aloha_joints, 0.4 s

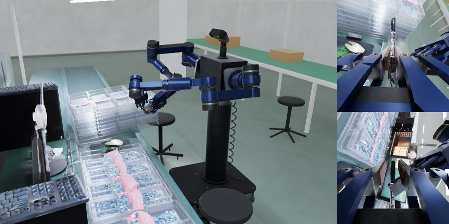R joints -3 74 -102 -2 63 8, 491 83 266, 79 58 -20, 11 19 98, 25. L joints -2 64 -42 27 -79 -122, 511 48 280, -25 -68 -69, -93 -4 37, 8. Camera 932 1681 859, -32 -88 -34, -94 34 0
[-0.036, 1.114, -0.730, 0.477, -1.376, -2.133, 0.11, -0.054, 1.298, -1.784, -0.030, 1.108, 0.146, 0.33]

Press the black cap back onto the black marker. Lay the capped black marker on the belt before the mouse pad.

[-0.048, 1.090, -0.783, 0.492, -1.338, -2.167, 0.00, -0.056, 1.255, -1.871, -0.033, 1.148, 0.144, 0.33]
